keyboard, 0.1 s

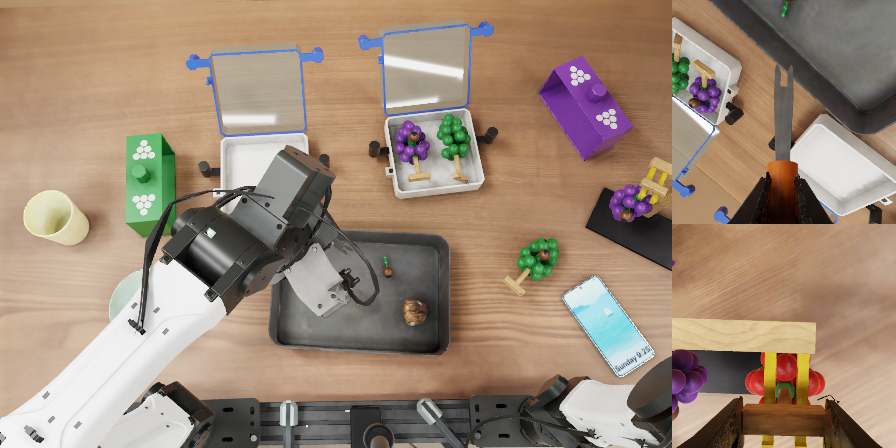R 527 741 244, 20 91 37, 88 0 -48, 36. L -33 693 208, 28 89 35, -77 43 -48, 15. Camera 902, -1 95 30, 100 1 0

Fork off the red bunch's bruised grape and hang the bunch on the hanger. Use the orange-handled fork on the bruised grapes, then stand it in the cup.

R> f1 x1 L> x15
